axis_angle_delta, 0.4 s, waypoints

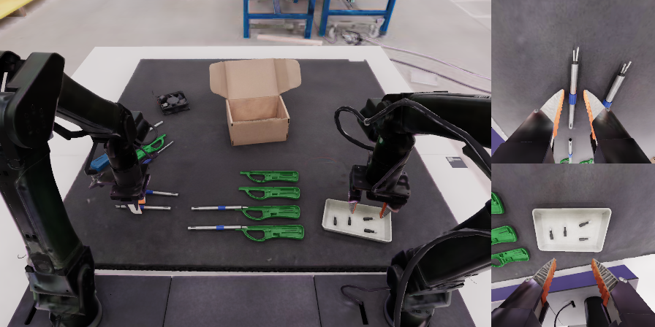R 196 -264 97, -1 0 -100, -24 -97 0, 55. L 278 256 17, -1 0 -100, 100 0 -1, 30. Camera -220 -7 623, 73 0 -69, 0 -100 -1

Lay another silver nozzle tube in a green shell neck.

right position: 0.0 0.0 0.0; rotation: 0.24 0.95 0.19 0.1; gripper: 5.6
left position: 0.0 0.0 0.0; rotation: 0.02 0.10 0.99 0.2; gripper: 0.0
